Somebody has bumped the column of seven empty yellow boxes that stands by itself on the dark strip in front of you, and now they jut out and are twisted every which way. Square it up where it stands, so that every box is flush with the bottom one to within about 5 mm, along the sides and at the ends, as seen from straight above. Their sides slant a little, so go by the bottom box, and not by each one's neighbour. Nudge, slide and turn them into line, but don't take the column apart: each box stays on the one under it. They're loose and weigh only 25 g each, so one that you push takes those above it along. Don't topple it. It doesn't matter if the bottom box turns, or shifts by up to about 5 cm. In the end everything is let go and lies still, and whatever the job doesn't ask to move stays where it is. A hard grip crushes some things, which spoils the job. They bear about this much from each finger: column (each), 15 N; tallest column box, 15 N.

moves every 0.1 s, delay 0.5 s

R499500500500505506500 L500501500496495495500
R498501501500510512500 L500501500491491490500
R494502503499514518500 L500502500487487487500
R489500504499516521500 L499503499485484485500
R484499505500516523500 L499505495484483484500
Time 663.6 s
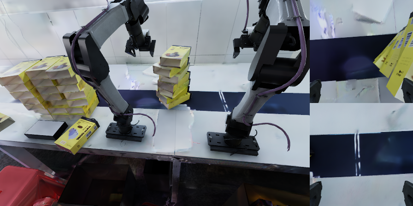C541 R596571400509589545598499482090 L479569421510588547598500480090

R481498505500516524500 L499506493483482483500
R479499505498517526500 L499506494483481483500
R479499507498517526500 L499506494483481483500
R478500507497516526500 L500506494483481483500
R476500507496516526500 L500505494483482483500
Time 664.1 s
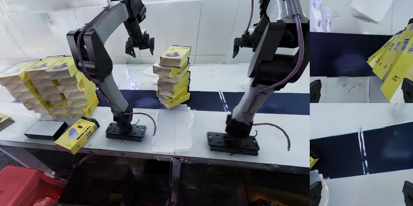C541 R595573401501591542594513468090 L478569423516591539599485495090

R475500508495516526500 L501504495483482482500
R475499508494516526500 L501504495483481482500
R475499508493515526500 L501504495483481482500
R473498508493514526500 L501505495482481482500
R472498509492514526500 L501506495482482482500
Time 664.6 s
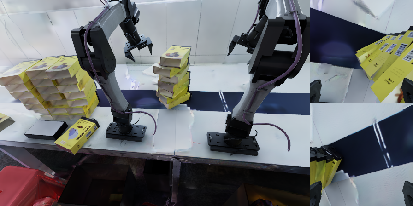C541 R589575404485590540579536450090 L477572423526593527592468521090

R472498508491514526500 L501508494481482482500
R472498508490514525500 L502508493481482482500
R473498507489514525500 L502509492480482481500
R473498507488513525500 L502508493480482481500
R475499506487513524500 L502508494480482481500
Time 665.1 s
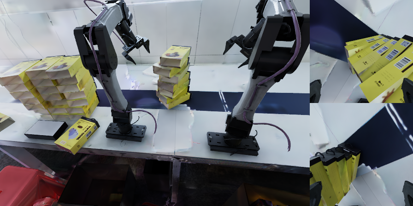C541 R584577407469587538558549435090 L476573424538590521578457545090

R479498503490509519500 L504505494484487485500
R481497502490509518500 L504504494485488486500
R482497501490508517500 L504503494486489486500
R482499502489508518500 L502505495485488486500
R481500502488509519500 L502505496484487484500
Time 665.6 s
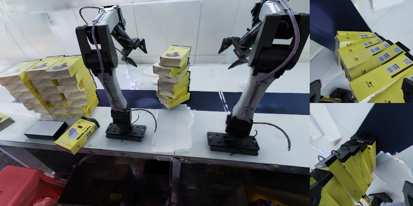C541 R577578411452581535529552420090 L474575425552584516554453570090

R481499502487510520500 L503504496483486483500
R483498500489508517500 L503503496486488485500
R485499499488509518500 L504501496485488484500
R487499498486511519500 L504500496484486482500
R489499498488509516500 L504500497486489485500
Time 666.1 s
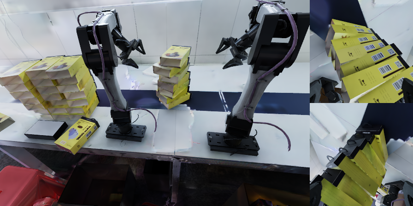C541 R574578413444576534513548413090 L474576424560578515539455580090

R491498498491506512500 L504500496489493489500
R493498497494503509500 L505498496493496493500
R494498497495502507500 L503499496494497494500
R494499496496501506500 L503500496494498495500
R494499496496501506500 L503500495494498495500
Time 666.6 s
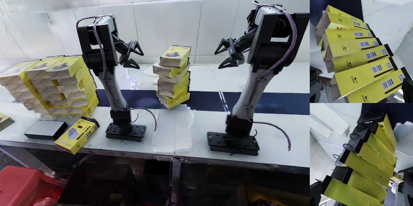C541 R570579414436569532494538408090 L474578425570569515517462591090

R495500496497501505500 L502501495495499496500
R497500497497500503500 L501501495495499497500
R498500498 L500501496496500499500
L501500498
R500498501 L500500499
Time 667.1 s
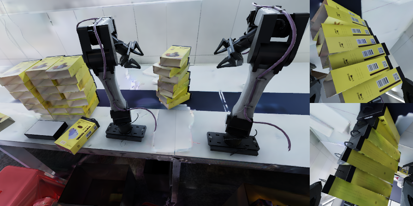C541 R569578414433567532490535407090 L475577425573567516514463592090

R500497501
R501497501
R501498501
R501498501
hold
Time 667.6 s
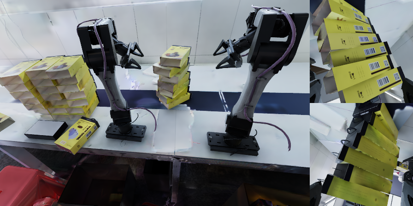C541 R568579413431566530489531406090 L475578424575565513512468594090

hold
hold
hold
hold
hold
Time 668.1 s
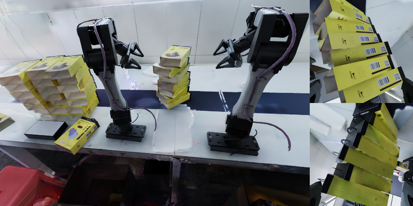C541 R568578413431566530489531406090 L475577424575565513512468594090

R496511498496503498500 L502511500499506504500
R491522496491506497500 L505522500498512509500
R485535492489506496500 L506534500497515511500
R482540491490505495500 L508541498498517511500
R484540493492505494500 L506541498499515510500
R486541495494504494500 L505545498499515510500
R486541496495504494500 L506548499500516510500
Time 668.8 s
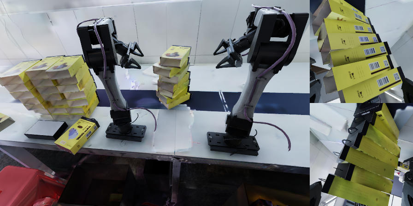C541 R568579413432566530487530405090 L475578424574566511514469594090

R485542496495504494500 L506549500500516509500
R485542496496503493500 L506549500500516509500
R485542497497503493500 L506549501501516509500
R485541497497503493500 L506548500501517509500
R485541498498503493500 L506548499501517508500
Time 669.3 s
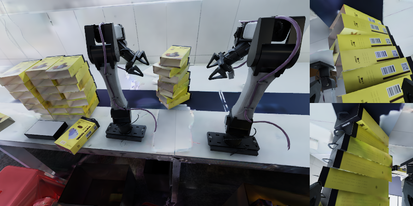C541 R560596408434572522485516402090 L479594424566574492537477590090

R485541498498503494500 L505548499501517508500
R485541498498504494500 L504547499500516508500
R485543498498504494500 L505546499500517508500
R485542498498504494500 L504544498500517508500
R487540499498504494500 L503539498501516507500
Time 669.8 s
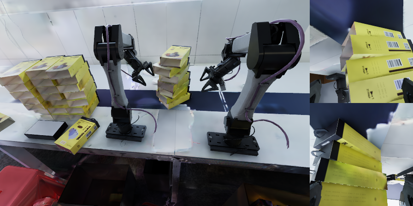C541 R552611405438577516485508402090 L483609424558579479554482582090

R492529502499504495500 L501527499502512506500
R494525503499504495500 L500521501502510505500
R495523502499504495500 L500519501501510505500
R494524498498503496500 L500519500500510505500
R495522496498503496500 L500518499500509504500
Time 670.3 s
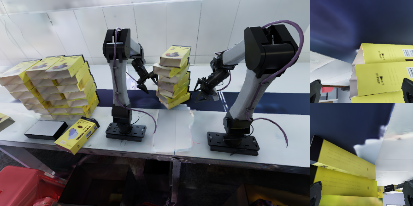C541 R544627401442581512484503401090 L487627424545583466571490569090

R497518497498503496500 L499514498500507504500
R496516498498503496500 L499511499500508504500
R496515498498504496500 L499511499500509504500
R496516497497504496500 L499511498499510505500
R496516496497504496500 L498511495498510505500
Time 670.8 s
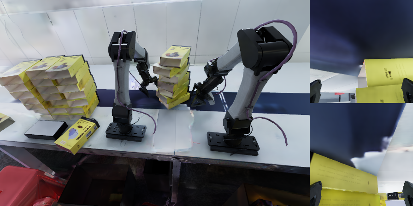C541 R541633401444582512482503402090 L488634424537584461579493561090

R497515497497504496500 L497509494498509505500
R499512496498503496500 L496506492497507504500
R501510496498503497500 L495503492497505504500
R502510495498502497500 L495502492497503503500
R502510494498501497500 L496502492497503503500
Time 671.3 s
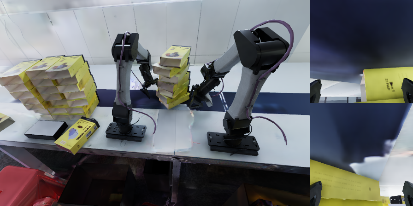C541 R539636402446583513480502402090 L489637426533586460583494555090

R502510494498501497500 L496502492497502503500
R502508495498501497500 L497502493497502502500
R501504497 L498501494498501502500
L498501496
L499501498
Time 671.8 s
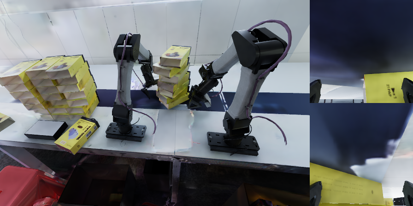C541 R538637402448584514477502403090 L489639426529586459586496551090

hold
hold
hold
hold
hold
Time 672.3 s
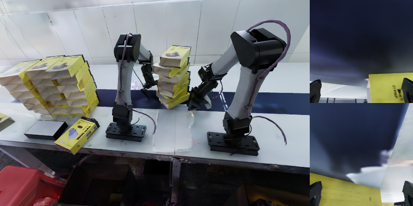C541 R539639401450586513476501403090 L488639424526586456587499550090

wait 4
R498499504500498501500 L503499496
R497499508500497500500 L505499491
R495498511 L507498490
R493497514 L509496494
R494497514 L509493497504494498500
R496498514 L509491495505490497500
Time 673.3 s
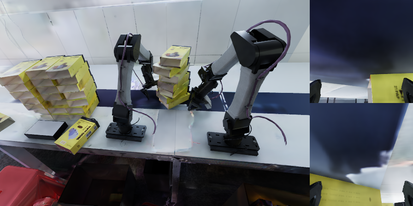C541 R539639401450586513476501403090 L488639424526586456587500549090

R499498516 L510490490505483497500
R499498518 L512490488505478497500
R500497520502500501500 L515491488506475497500
R500497520 L518491491506473496500
R500497521 L521492493506472496500
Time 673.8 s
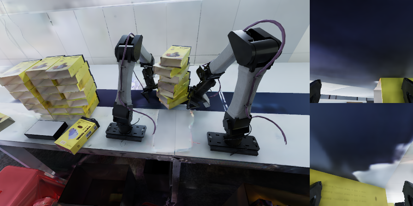C541 R537639404450586512478500403090 L488641417524584452587504550090

R499497522 L522492494506471495500
R498497522 L524492495506471495500
R498497521 L525492496506471495500
R498498519 L526492500505473495500
R498498517 L525492503505474494500
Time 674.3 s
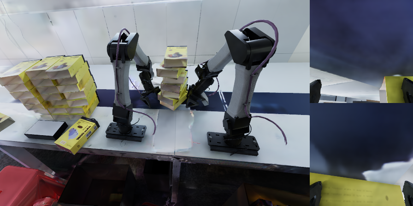C541 R536640409450586511478499403090 L489641406534585460570506571090

R501498512 L519491509505481494500
R504498508 L513491514505487494500
R514498502500504501500 L498490520505493494500
R524498498501507501500 L485491522505496494500
R527484499501505499500 L483478525504492497500
